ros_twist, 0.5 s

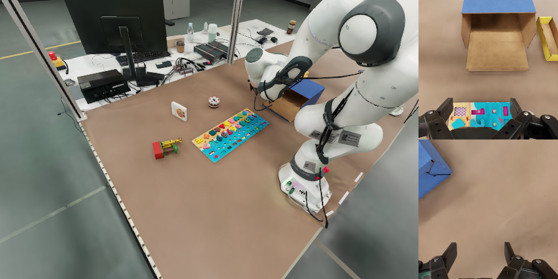R 476 -311 203, 0 0 -100, 84 -54 0, 76. L 387 341 152, 1 -58 -82, -100 -3 1, 88. Camera -58 1153 752, 48 -46 -75, -63 -77 8

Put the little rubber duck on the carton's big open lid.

right_twist: {linear: {x: -0.082, y: 0.224, z: 0.041}, angular: {x: 0.01, y: 0.00, z: 0.39}}
right_gripper: {position: 0.076}
left_twist: {linear: {x: 0.000, y: 0.000, z: 0.000}, angular: {x: 0.00, y: 0.00, z: 0.00}}
left_gripper: {position: 0.088}
